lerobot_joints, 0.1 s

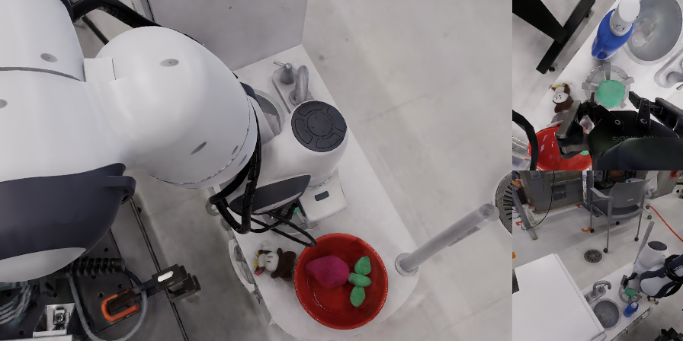R joints -9 80 6 -85 -10 165 48, 588 -1 55, 0 7 -100, 71 70 5, 79. Camera 415 -243 981, 13 31 -94, 92 -38 0
{"j1.pos": -8.6, "j2.pos": 80.3, "j3.pos": 6.1, "j4.pos": -85.4, "j5.pos": -10.4, "j6.pos": 165.3, "j7.pos": 47.9, "grip.pos": 90}

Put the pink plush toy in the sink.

{"j1.pos": -9.4, "j2.pos": 69.3, "j3.pos": 5.7, "j4.pos": -97.1, "j5.pos": -11.0, "j6.pos": 166.0, "j7.pos": 48.3, "grip.pos": 90}
